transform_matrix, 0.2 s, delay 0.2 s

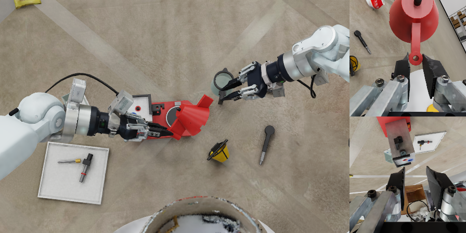R 445 -143 282, -6 76 -65, -96 12 23, 26. L 351 10 336, -18 -94 -29, -65 -11 76, 16. Camera 102 24 1435, 25 -3 -97, -11 -99 0
right matrix: -0.257 -0.965 -0.060 0.445 -0.638 0.123 0.760 -0.143 -0.725 0.233 -0.647 0.282; gripper: 0.026
left matrix: 0.741 -0.646 -0.184 0.351 -0.327 -0.107 -0.939 0.010 0.587 0.756 -0.290 0.336; gripper: 0.016

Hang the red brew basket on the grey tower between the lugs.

right matrix: -0.371 -0.926 -0.065 0.448 -0.526 0.152 0.837 -0.139 -0.765 0.345 -0.544 0.298
left matrix: 0.778 -0.593 -0.208 0.394 -0.290 -0.047 -0.956 0.026 0.557 0.804 -0.208 0.338; gripper: 0.000
